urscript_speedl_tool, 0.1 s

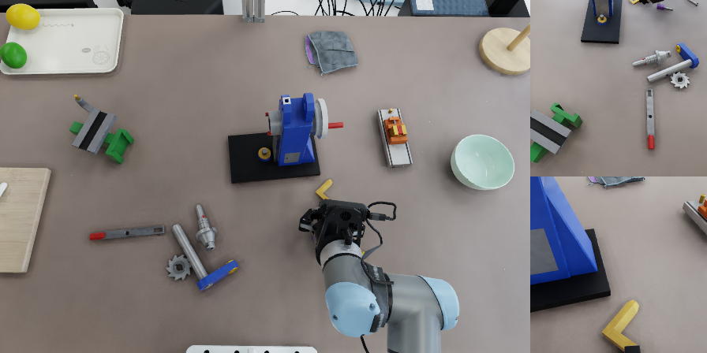R 155 754 199, 8 71 70, 99 0 -11, 30. L -471 483 188, 49 87 6, 15 -1 -99, 87. Camera 774, 1 94 34, 100 -1 0

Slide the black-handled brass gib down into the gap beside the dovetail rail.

speedl(in_tool([0.001, 0.003, 0.001, 0.00, 0.00, 0.00]), a=5) # right
rq_move(178) # right
speedl(in_tool([0.000, 0.000, 0.000, 0.00, 0.00, 0.00]), a=5) # left
rq_move(0) # left
